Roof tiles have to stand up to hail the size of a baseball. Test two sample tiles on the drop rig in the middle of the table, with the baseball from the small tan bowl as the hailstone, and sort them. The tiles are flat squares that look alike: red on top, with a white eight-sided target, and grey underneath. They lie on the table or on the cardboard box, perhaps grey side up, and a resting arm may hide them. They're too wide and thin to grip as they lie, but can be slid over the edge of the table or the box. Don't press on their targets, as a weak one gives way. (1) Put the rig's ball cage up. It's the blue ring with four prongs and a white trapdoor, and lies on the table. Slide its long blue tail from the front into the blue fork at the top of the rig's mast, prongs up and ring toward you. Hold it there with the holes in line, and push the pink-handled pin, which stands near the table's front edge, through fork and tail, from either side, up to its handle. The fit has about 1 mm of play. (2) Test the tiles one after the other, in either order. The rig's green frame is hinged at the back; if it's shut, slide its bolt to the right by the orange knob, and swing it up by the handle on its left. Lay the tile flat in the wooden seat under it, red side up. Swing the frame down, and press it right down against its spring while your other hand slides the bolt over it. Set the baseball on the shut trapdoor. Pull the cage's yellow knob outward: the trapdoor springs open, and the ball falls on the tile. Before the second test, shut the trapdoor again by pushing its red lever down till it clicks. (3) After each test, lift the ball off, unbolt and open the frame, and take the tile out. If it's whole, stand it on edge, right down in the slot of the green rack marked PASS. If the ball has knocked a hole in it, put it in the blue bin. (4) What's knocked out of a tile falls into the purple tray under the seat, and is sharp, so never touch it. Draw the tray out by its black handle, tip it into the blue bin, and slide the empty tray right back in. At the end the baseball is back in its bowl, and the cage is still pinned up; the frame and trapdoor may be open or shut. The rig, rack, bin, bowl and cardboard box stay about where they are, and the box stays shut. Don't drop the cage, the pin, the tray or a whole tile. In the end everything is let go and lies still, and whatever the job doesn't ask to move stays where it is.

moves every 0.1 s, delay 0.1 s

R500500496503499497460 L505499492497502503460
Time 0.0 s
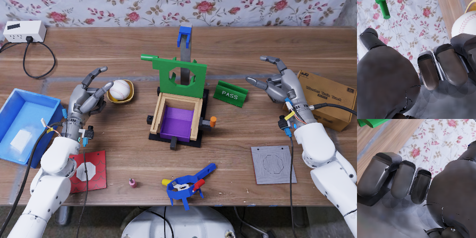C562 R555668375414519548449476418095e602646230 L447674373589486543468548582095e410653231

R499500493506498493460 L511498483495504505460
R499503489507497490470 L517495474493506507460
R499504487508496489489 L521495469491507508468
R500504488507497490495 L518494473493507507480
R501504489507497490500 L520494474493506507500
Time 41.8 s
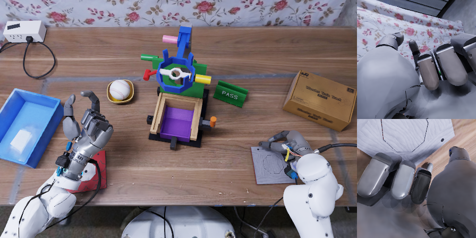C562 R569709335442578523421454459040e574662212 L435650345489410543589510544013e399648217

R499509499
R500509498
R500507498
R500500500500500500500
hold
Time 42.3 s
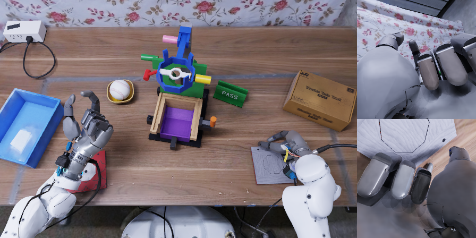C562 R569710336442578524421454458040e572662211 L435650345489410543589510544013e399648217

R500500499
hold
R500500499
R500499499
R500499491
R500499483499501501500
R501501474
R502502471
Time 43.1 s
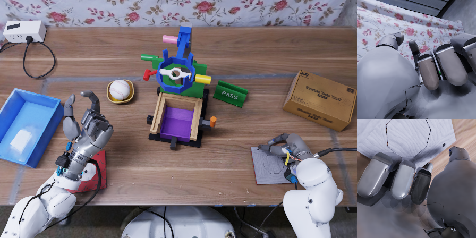C562 R569709332442578524421453459040e572662208 L435650345489410543589510544013e399648217

R501503469
R501503469
R501503468
R501503468
R501503468
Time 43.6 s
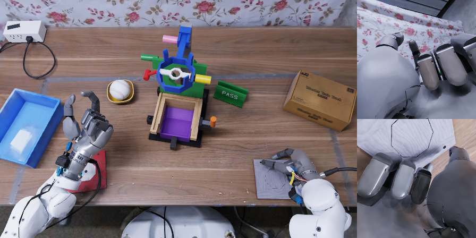C562 R570709319442578524421454459040e571660195 L435650345489410543589510544013e399648217

R501503469
R502489481499499500500
R503475493500498500500
R514470497506492499500
R523474493510486499500
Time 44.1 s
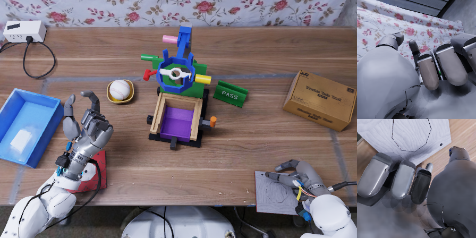C562 R570703310440577522423453456040e574656185 L435650345489410543589510544013e399648217

R533486485507484497500e527479473
R535492484504484495500e532479481
R530495486505483495500
R527496487506483496500
R525501484508485498500
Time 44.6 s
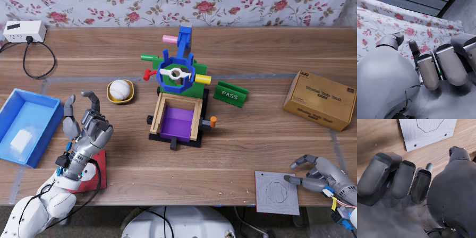C562 R580695306437577514440464428040e584648176 L435650345489410543589510544013e399648217

R523504482511486499500
R519510475513491503500
R516512471515495505500
R512515465514500509500
R509516462513503512500
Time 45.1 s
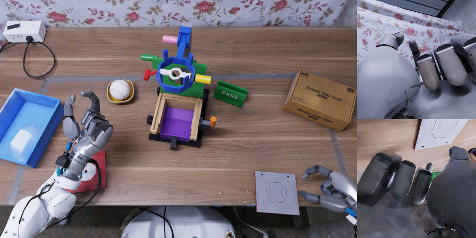C562 R587696296432571520457483411040e587643171 L435650345489410543589510544013e399648217

R506513474507503508500
R504512474504504509500
R501507470506505512500
R502512472504505511500
R501513471501506512500
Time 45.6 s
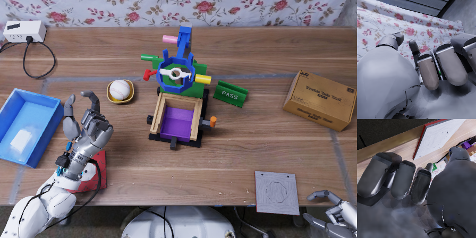C562 R589701281422554533454488412040e582644168 L435650345489410543589510544013e399648217

R499509469501506515500
R498510471499505512500
R498511470497504513500
R498508467496505516500e502492491
R498511473495503511500
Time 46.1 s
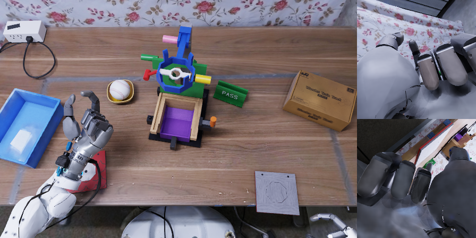C562 R589703268416534541450478416040e580643166 L435650345489410543589510544013e399648217

R495510473493502511500
R496506471492503515500
R495510467489504516500
R495511469487503516500
R495507474486503515500
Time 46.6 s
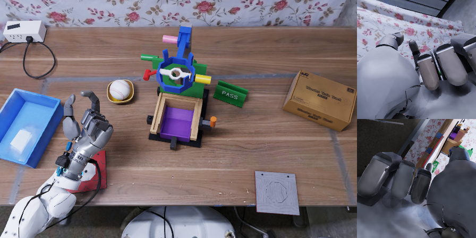C562 R588708254412519543453455424040e580637160 L435650345489410543589510544013e399648217

R494506478486503514500
R494504482486503513500
R494504486485502513500
R495503491484502513500
R495503494484503512500
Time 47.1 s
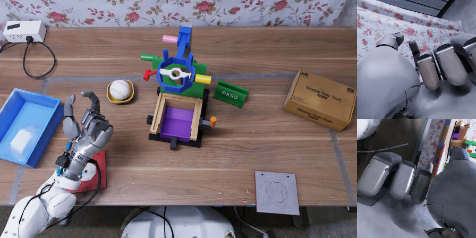C562 R586711247411508545464427442040e582627152 L435650345489410543589510544013e399648217

R494502498484504511500
R494502502484504511500
R494501507485504511500
R495500511485505511500
R495500517485506510500
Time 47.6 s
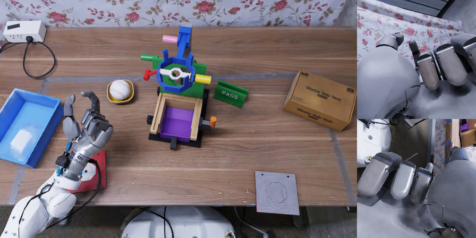C562 R584713248414503552477408468040e588618149 L435650345489410543589510544013e399648217

R495500520485506509500
R494500526485507509500
R494500531486509509500
R494498536488509507500
R495498536490508506500e511512514
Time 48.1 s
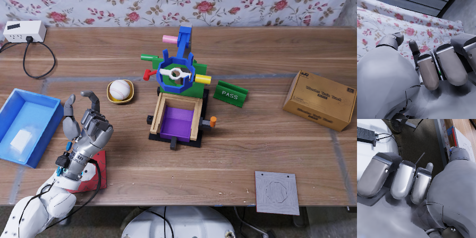C562 R582715259423505563491400498040e595616152 L435650345489410543589510544013e399648217

R496497530493506504500e509511513
R497498524495505503500
R497499521496505502500
R498498519497504502500
R498498516498503502500
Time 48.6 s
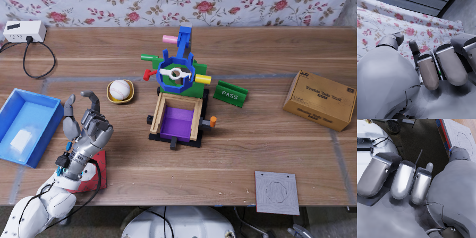C562 R580715271430509570498401511040e597621157 L435650345489410543589510544013e399648217

R499499512498502501500
R499499510498502501500
R498498510498502501500
R499498510
R499498510499502501500
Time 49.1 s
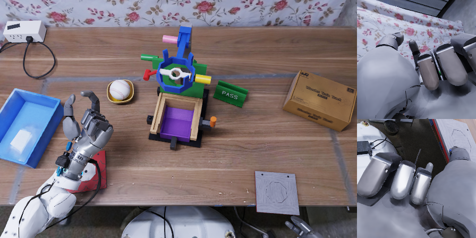C562 R580715275432511573501401515040e597625160 L435650345489410543589510544013e399648217

R499499507
R499499504
hold
hold
hold
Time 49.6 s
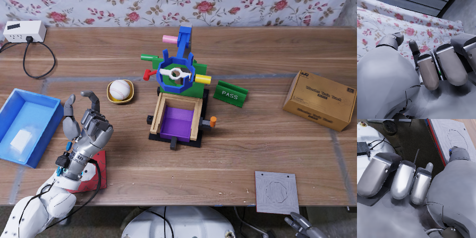C562 R580715278433511574502401516040e597626161 L435650345489410543589510544013e399648217

R496500501500503500485
R494500502500505500485
R491499503500506501493
R491499504500506501500
R491499504500507500500
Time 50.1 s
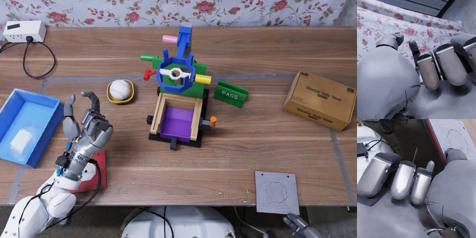C562 R578715278438511578502401516026e594627159 L435650345489410543589510544013e399648217

R494499502500504500500
R496499501
hold
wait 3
R495500505
R491500509
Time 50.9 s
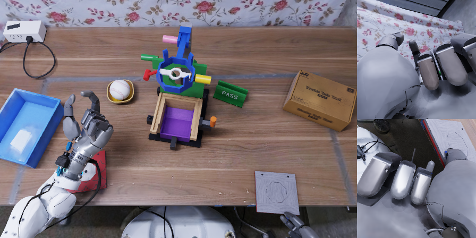C562 R576715279442512581503401516026e590629158 L435650345489410543589510544013e399648217

R489499512
R493498509
R494499507
R494499506
R494499506
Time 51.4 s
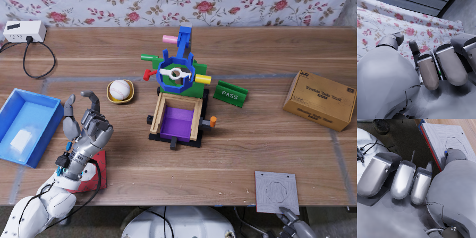C562 R573715283442512581503401517026e590632160 L435650345489410543589510544013e399648217

R494499506
R494500506
R495499505
R497499503
hold
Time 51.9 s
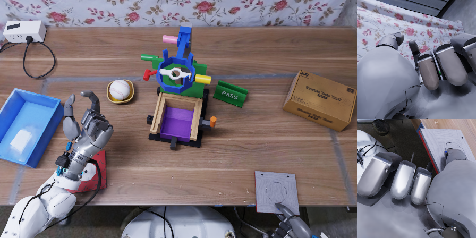C562 R571715286442512581503401516026e589633161 L435650345489410543589510544013e399648217

hold
hold
hold
R500500501500500500474 L505501499502504500518
R500500500500500500474 L510501497504508501518
L516503496506512502509
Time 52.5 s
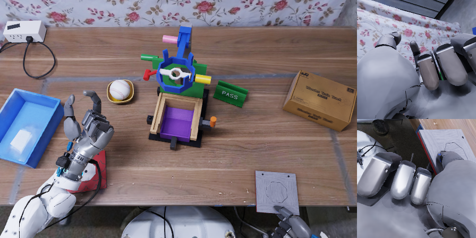C562 R570715286442511581503401516006e589634161 L437650344491409541591509541025e399648219

L520504495508515502500
R500495499 L523504495507517502500
R500488500 L524503495506517502500
R499475501504498501497 L526500492505517501500
R498466502507496501497 L529499489504518501500
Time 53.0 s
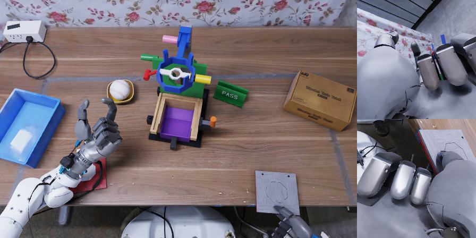C562 R570712286442510581504401516006e590633160 L448651339504405530598509515030e401646233

R495467502510493502497 L530497485502519500500
R491469504513491502497 L530495483501518499500
R495482502509494501497 L519496489500511499500
R494483502508494501497 L518494487499511499500
R490478504511492502497 L522491480499514498500
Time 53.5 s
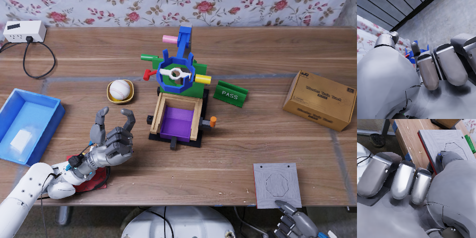C562 R566698287433495574507400499006e592628158 L460649332511404526599508488030e403644243

R491481505510494502497 L520491482499512498500
R491484505509494502497 L518490481499511497500
R488480505511492502497 L519489476498513497500
R489481506510493502497 L519489477498512497500
R488482506510494502497 L518488476498512497500
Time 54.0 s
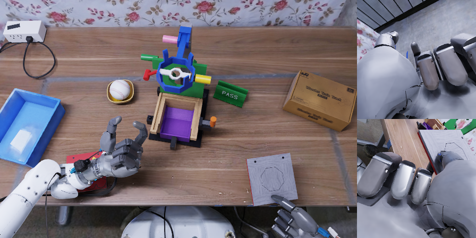C562 R561688289425480563512402482006e594627159 L470645322512404526594503467030e402643243

R487481506511493502497 L518486473498513496500
R486480506511493502497 L518486472498513496500
R487480507510493502497 L518486472497512497500
R486480507510493502497 L519486471497511498500
R487480507511492502497 L520486469497512498500
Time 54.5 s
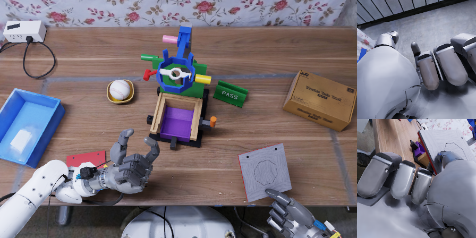C562 R554679292419467549518407467006e595630162 L478638309512405527586496449030e400642242

R492487505507495501497 L513491480498508498500e493494501
R492487505507496501497 L515491482497507500500e491491503
R488483505509494502497 L521490478496509503500
R485479507511493503497 L526488472496512503500
R491487506507495501497 L516492482498508501500
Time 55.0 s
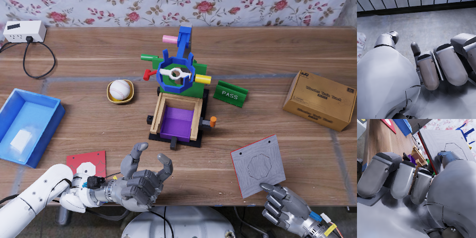C562 R549671294416458535525414456006e597633167 L487632298517406531577493437030e397639241

R490485506508495501497 L519493486496507504500e491487509
R486480506511493502497 L527493486493508507500e488480513
R486480506510493503497 L527494483494509507500
R484477508512492503497 L529497485493510508500
R481473509515490503497 L533497490490511511500
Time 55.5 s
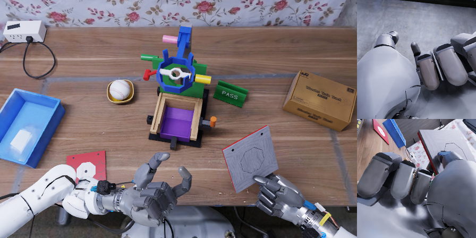C562 R543663296415450518533423446006e598637173 L498629291528412538569491428030e393634244

R487480507510493502497 L522498493494507507500
R487480508510493501497 L508501494499503503500
R483475507513491502497 L501502498e499493506
R479467509517489504497 Le499492507
R478467510517489504497
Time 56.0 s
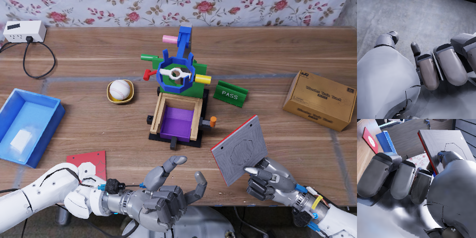C562 R535651299416445494545437437006e599643185 L504628289538417541564491423030e392629248

R478468511517489503497
R478467510517489503497
R487479507511494502497
R489481507509495502497
R488482506510494502497 Le500494507
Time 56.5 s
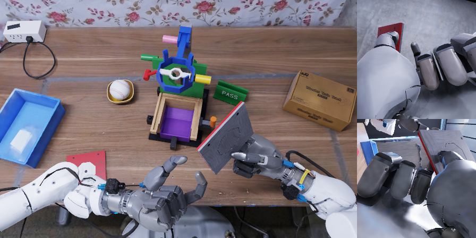C562 R526639302422446469558455432006e598650201 L504628289538417541564491423030e392628249

R487478506511493502497 Le500493507
R492486505507496501497
R493489504505497501497
R493490503505497501497
R493489502506496502497
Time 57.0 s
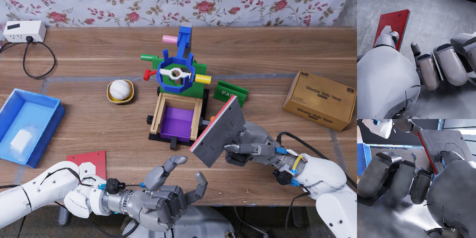C562 R521632304426449456565465433006e596652211 L505628289538417541564491423030e391626251

R495490502505497501497
R496492503504498501497e502499512 Le500494506
R496492502504498501497 Le500493507
R496493502503497501497
R496493502503497500497
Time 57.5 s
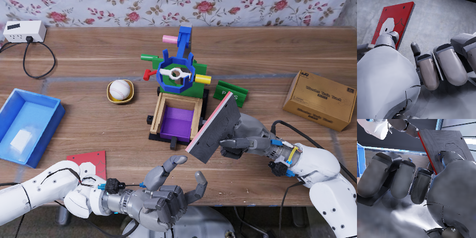C562 R518628305430451449569471433006e596653217 L504628289538417541564491423030e391625252

R497495502
R499497501
hold
hold
hold
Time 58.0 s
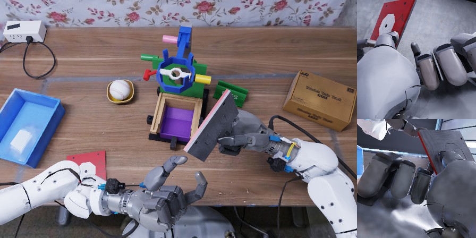C562 R518627305431452447570472434006e595653219 L504628289538417541564491423030e391625252

hold
L502491503
L505483507499500500500
L506478509
L506480508499501500500
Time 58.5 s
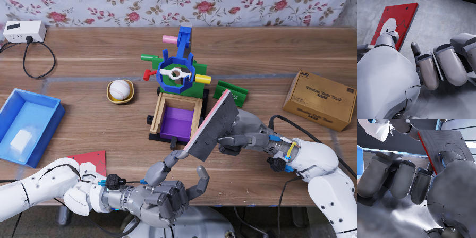C562 R518627306431452446570472434006e595653219 L506624291538418542564490424030e391623254

L507481509
L507482509
L505489505
L502496500
L501501499
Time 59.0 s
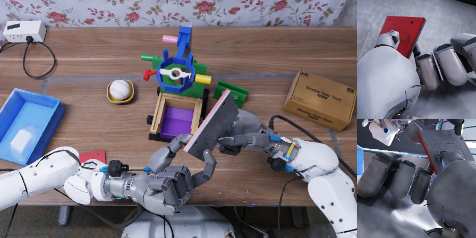C562 R518627306431452446570472434006e595653219 L508616295538418543564490423030e391619257

hold
L501501500500500500469
L501501500500500500469
L500501500500500500494
hold
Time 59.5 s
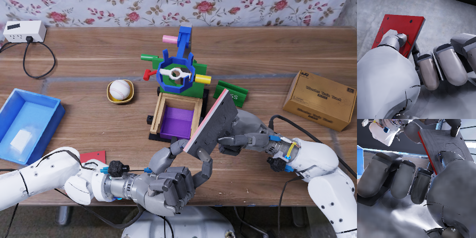C562 R518627305431452446570472434006e595653219 L508616295538418542563490423006e391619257

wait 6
R500500500500500501525
R500500500500500501525
R500500500500500500517
L500498499
L500498499
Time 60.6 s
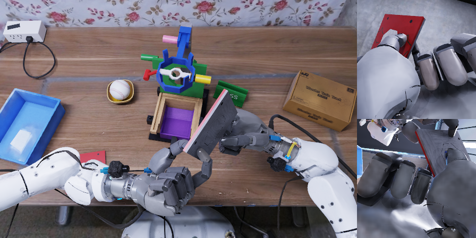C562 R518626305431452446570473434025e595653219 L508617295538418542563490423006e391619257

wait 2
R502507502
R505512504
R511521509 L499500501502498504497
R515526513 L498502503503497508497
R513523513 L497501502503498508497
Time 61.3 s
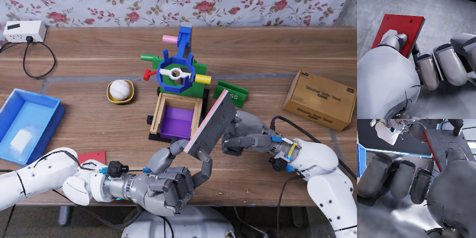C562 R521633307431452446570472434026e595653221 L508617295540419542565493424006e390617256

R513522515502504497500e506495510 L498511504503497511497e489479498
R514524517504508493500e510493507 L499523508504495515497e489478496
R511519512502506494500 L499518507503496512497
R507516510503507492500 L498519507504496512497
R507518512506510489500 L497525509505495516497
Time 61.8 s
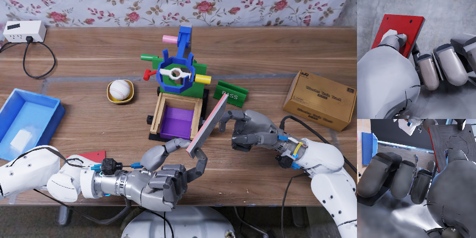C562 R527643314423460451562470428026e597651224 L507624299553426541569511429006e384609254

R510521513507513487500 L495531513505494519497
R509521513506513487500e513492488 L494529514505494518497
R509521512506513487500e513492488 L494529514506494518497
R508523511506512487500 L494529514505494518497
R507523511505512487500 L495529515505494518497
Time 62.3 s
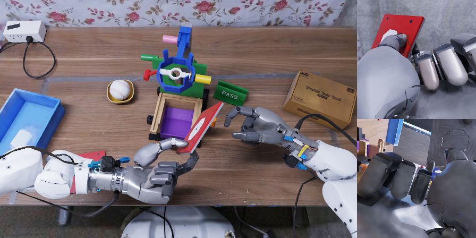C562 R531654322407484467537468413026e601649220 L505640305571442541568540438006e380603249

R508522512505512487500 L495527515505494518497
R508521512506512487500 L495526516505494519497
R508522512507512487500 L495525516504494519497
R508522512507512487500 L496524516504494518497
R508522512506513487500 L497524516504494518497
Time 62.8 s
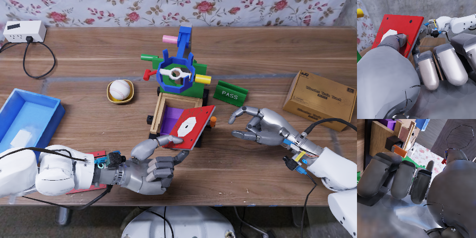C562 R535665329401510488509472404026e602648214 L502655314582465546556565449006e378599247

R508522512506513488500 L497524517503494519497
R507522511506512488500 L498523517503494519497
R507522512506512488500 L498522517504495518497
R507521512506512487500 L499522516504495518497
R507522512506512488500 L499523516504494519497
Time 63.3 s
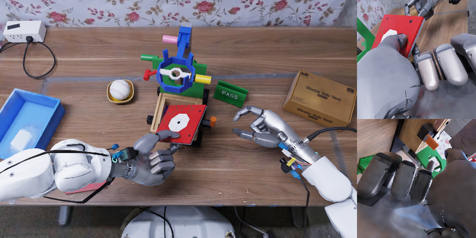C562 R539676336406533513481485403026e602648209 L499668323583491554536584459006e381599253

R506522511506512488500 L500522516504494519497
R502515505503507493500 L501522515503495518497
R498504499 L501522515503495518497
R498500499 L502522517504495517497
L503520516504495515497
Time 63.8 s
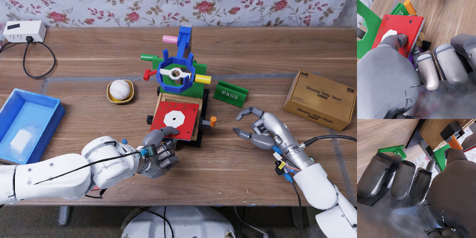C562 R542683340414544527468494406026e600649206 L498680331576514563510594467006e390602265

L503515512503497512497e529495528
L503511510504498506497e520492520
L501507512506500502497
L499508511505500500497
L499508508504500500497
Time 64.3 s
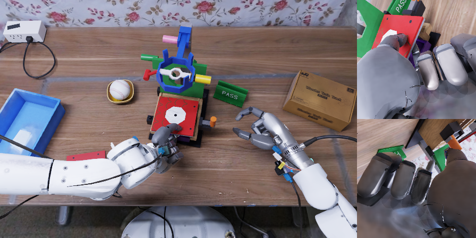C562 R541683340414544527468494406026e600650206 L499686337572519567499597474006e401602275

L501506507504499500497e508496507
L501506506503499500497e509495508
L501504507504500500497
L500504509504500500497
L500504505
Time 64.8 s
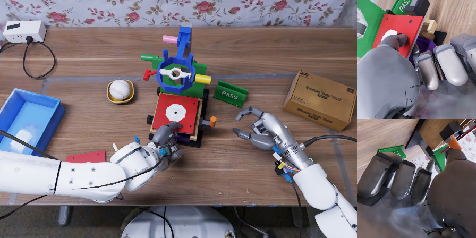C562 R541683340414544527468494406026e599650206 L499688340571514569500598480006e404603277

L500502502
Le503496503
Le503495503
L500499502
L500499502
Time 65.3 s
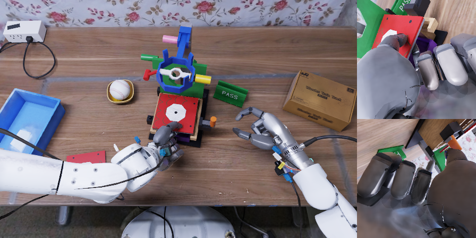C562 R541683340414544527468494406026e599650206 L499689341571514569499598481006e405602278

hold
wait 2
L501502501500501501497
L501504502
L501506502500501502497
L501507501500501503497
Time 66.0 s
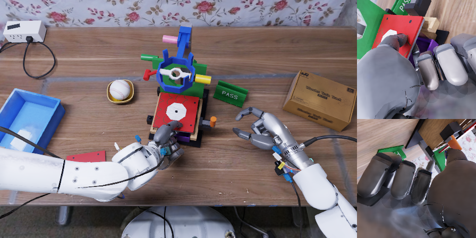C562 R541683340414544527468494406026e599650206 L500690342572514568498598482006e405602278

L501505500e507496505
L501502499e504496504
L500501501
L500504501
L500506500
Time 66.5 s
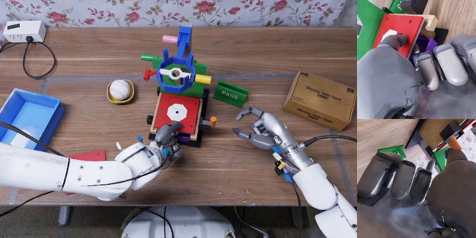C562 R541683340414544527468494406026e599650206 L500691342572516568496598482006e408602280

L500508498
L500508498
L500508499
L500505499
L500502499e502497502
